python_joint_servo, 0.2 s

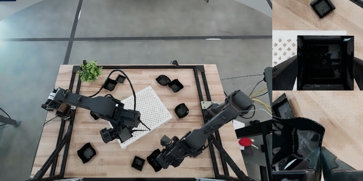R joints 39 101 66 -28 8 85, -241 -126 84, -16 45 -88, 63 -64 -44, 1. L joints -16 112 115 -79 14 42, -151 74 220, -29 -17 -94, -51 86 0, 61. Camera -256 12 930, 43 0 -91, 0 -100 -1
right.servo_j([0.680, 1.759, 1.148, -0.493, 0.147, 1.481])
right.gripper.move(0.001)
left.servo_j([-0.279, 1.952, 1.999, -1.377, 0.240, 0.726])
left.gripper.move(0.061)

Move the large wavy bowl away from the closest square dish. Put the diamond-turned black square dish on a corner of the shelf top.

right.servo_j([0.852, 1.618, 0.994, -0.533, 0.236, 1.711])
right.gripper.move(0.000)
left.gripper.move(0.021)
